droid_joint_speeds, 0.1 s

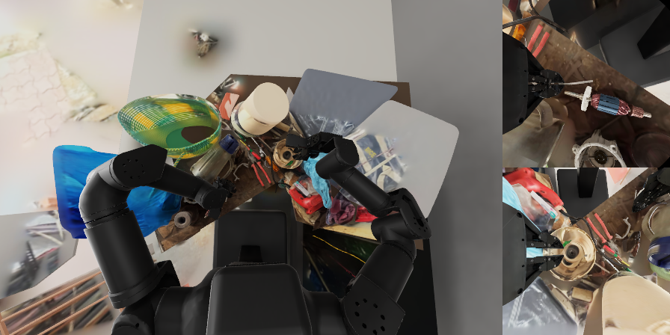R joints -54 -49 63 -105 5 54 74, 471 -193 124, 2 21 -98, 100 -8 0, 17. L joints 72 159 25 -125 -36 12 -37, 304 121 33, 18 -5 -98, 32 95 1, 4. Camera 263 11 967, 15 1 -99, 5 -100 0

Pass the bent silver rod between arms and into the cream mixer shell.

[-0.03, -0.01, -0.01, -0.01, 0.00, 0.03, 0.03, 0.59, 0.07, -0.10, 0.08, 0.05, -0.07, -0.08, -0.06, 1.00]
